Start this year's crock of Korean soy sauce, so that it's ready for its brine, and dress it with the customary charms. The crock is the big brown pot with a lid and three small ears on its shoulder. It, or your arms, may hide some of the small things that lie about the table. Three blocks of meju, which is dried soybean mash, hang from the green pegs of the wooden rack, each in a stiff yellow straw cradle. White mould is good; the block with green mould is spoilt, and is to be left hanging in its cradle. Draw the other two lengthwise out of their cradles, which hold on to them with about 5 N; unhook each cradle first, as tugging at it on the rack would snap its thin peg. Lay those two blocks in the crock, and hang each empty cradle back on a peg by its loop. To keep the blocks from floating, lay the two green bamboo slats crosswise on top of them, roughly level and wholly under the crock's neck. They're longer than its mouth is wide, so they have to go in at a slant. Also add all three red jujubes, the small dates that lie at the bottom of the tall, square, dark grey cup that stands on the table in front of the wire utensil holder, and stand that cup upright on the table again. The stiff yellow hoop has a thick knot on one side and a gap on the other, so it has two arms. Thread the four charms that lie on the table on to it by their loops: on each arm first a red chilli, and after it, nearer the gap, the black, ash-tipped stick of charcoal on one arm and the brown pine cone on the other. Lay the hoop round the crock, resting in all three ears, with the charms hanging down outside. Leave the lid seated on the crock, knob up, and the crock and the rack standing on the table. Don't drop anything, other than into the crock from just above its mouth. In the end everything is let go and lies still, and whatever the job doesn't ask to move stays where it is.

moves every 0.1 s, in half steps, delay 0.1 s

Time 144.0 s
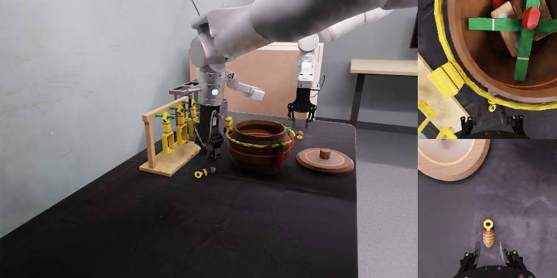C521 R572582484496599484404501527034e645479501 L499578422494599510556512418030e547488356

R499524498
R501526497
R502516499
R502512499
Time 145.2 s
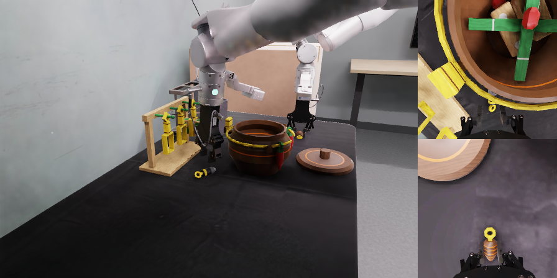C521 R572590483496599484404501527020e642482501 L499578422494599510556512418030e547488356

R500502500500500500480
R502502499500500500480
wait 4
R499476494494504501490
R498450487488510499490
R492452475481518498490
R486468462472522498490
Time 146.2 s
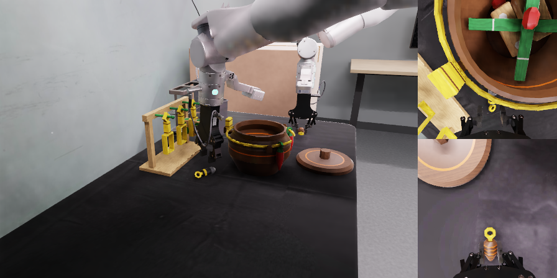C521 R572585481496597478405504532021e644481501 L499578422494599510556512418030e547488356

R489484456470524497490
R490486458470526497490
R490486453471526494490
R490486453471524494490
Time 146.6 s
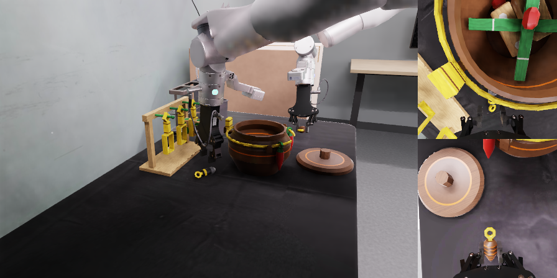C521 R570581471493591458412514546021e645483502 L499578422494599510556512418030e547488356

R489486445470524497490
R488484444470526497490
R488482439469524495490
R488482435469524495490
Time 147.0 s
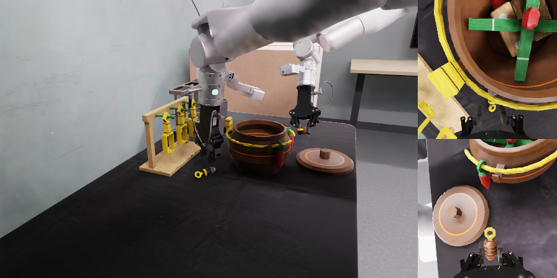C521 R567578459486580441422528556021e647487502 L499578422494599510556512418030e547488356

R487482433470524497490e518532500
R489482432471524496490e518532500
R494488456480514496490
R494488456480514496490
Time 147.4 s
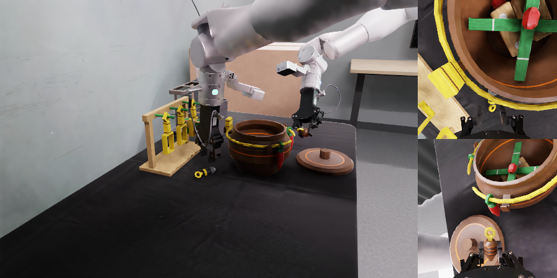C521 R565575446478567429433542561021e649492502 L499578422494599510556512418030e547488356

R485482443474520497490
R495488458481512498490
R495488458481514498490
R486482444474522497490
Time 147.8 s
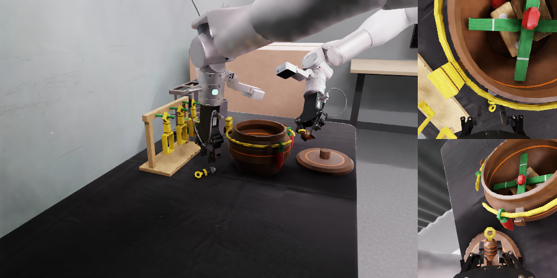C521 R563573437471556423440552561021e651496501 L499578422494599510556512418030e547488356

R490482431469524495490
R491482433469524495490
R490482436469522495490
R490484438469522495490
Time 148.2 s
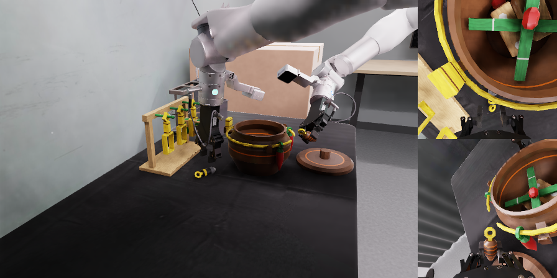C521 R560569425458541419453567558021e653501501 L499578422494599510556512418030e547488356

R490486444469524495490e513542489
R495486449467524496490e516542488
R497488462467524496490
R497492468469522495490
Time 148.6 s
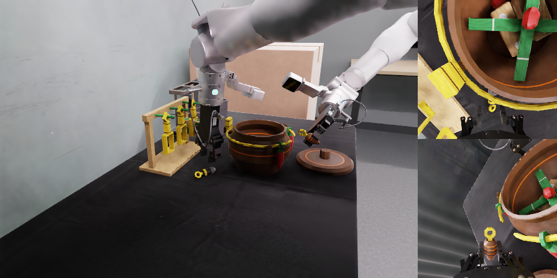C521 R558566415445523420464580548021e655508499 L499578422494599510556512418030e547488356

R497494479469522495490
R497494486469524495490
R500496491470524497490
R502498495468524498490
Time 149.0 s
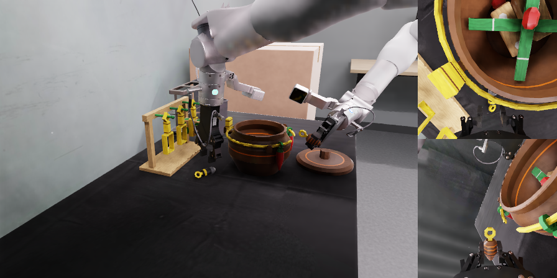C521 R557565411432508428474590535021e657515496 L499578422494599510556512418030e547488356

R494504501469522495490
R487510506471522494490
R485510510484514499490
R487510506496504500490
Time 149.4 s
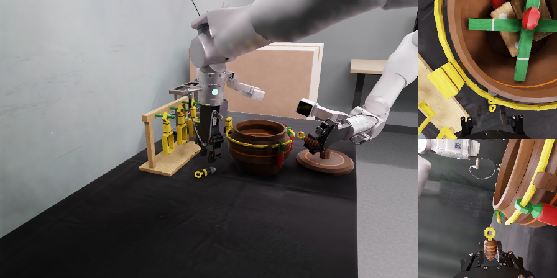C521 R556567412421497438481596519021e658521492 L499578422494599510556512418030e547488356

R485506510
R486504507
R487502509
R487502509
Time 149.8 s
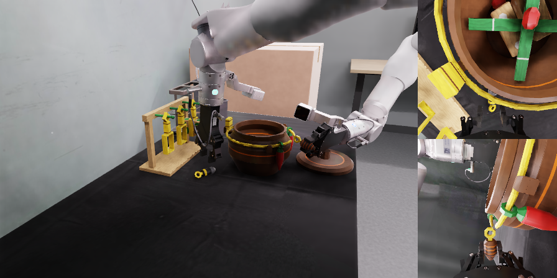C521 R554569413421496439482597519021e657523491 L499578422494599510556512418030e547488356

R487500506
R492498502
R496494502
R496494502
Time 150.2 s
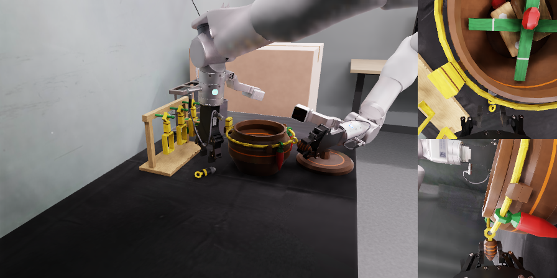C521 R552570414421496439481596519021e657523491 L499578422494599510556512418030e547488356

R496494502
R496494502
R498496501
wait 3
R496500497
R492502493
R490502489
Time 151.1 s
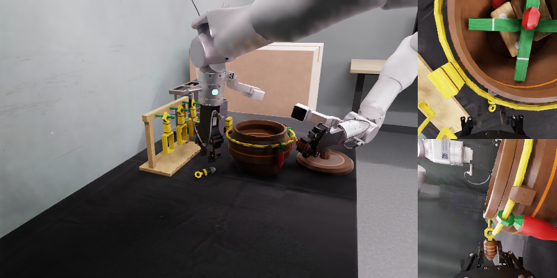C521 R552569413421496439481596518021e656524491 L499578422494599510556512418030e547488356

R490502489
R490502489
R489502487
R487500487498508501490
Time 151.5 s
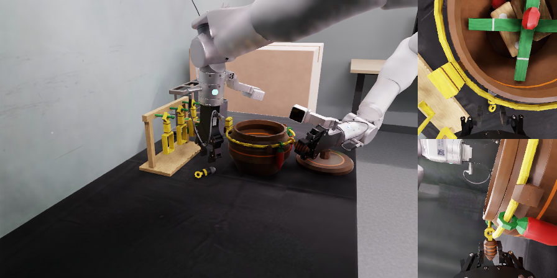C521 R550570411421496439481596518021e654525489 L499578422494599510556512418030e547488356

R484500486498514501490
R487502482499514498490
R488502486499514498490
R490500489500512500490
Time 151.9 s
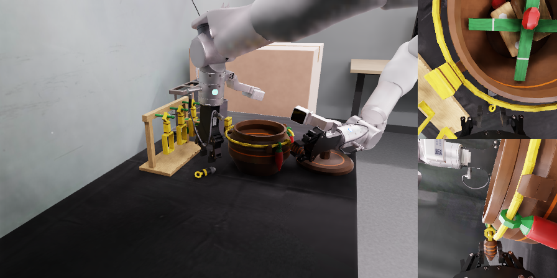C521 R547570409416495447482596520021e653528487 L499578422494599510556512418030e547488356

R492502488500512500490
R489500487500514500490
R491500487497514499490
R496500488497508499490
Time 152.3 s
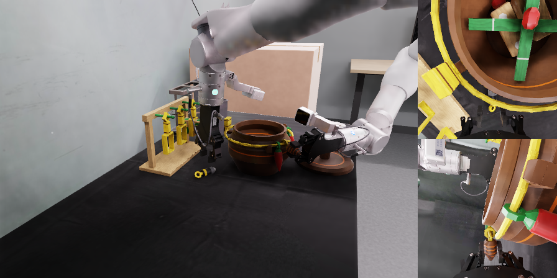C521 R544569408411495455484596522021e653531484 L499578422494599510556512418030e547488356

R501502493
hold
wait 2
R502502499500500500514 L500516500
R502500499500500500514 L500530500
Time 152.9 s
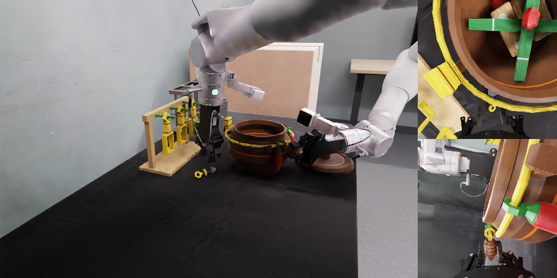C521 R544570407410495457485597521021e652532483 L499579422494599510556512418030e548489356

R503500501500500500512 L500540500
L500538500
R524502513 L498538501
R545504523 L498538501
